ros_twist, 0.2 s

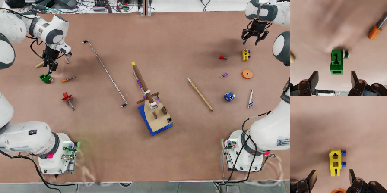R 620 -675 95, -28 -9 -96, -17 -98 14, 63. L 456 636 85, -46 52 -72, -78 -62 5, 62. Camera -85 18 1042, 34 0 -94, -1 -100 -1

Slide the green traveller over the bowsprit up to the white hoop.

right_twist: {linear: {x: 0.000, y: 0.000, z: 0.000}, angular: {x: 0.00, y: 0.00, z: 0.00}}
right_gripper: {position: 0.063}
left_twist: {linear: {x: -0.009, y: 0.008, z: -0.011}, angular: {x: 0.00, y: 0.00, z: 0.00}}
left_gripper: {position: 0.061}
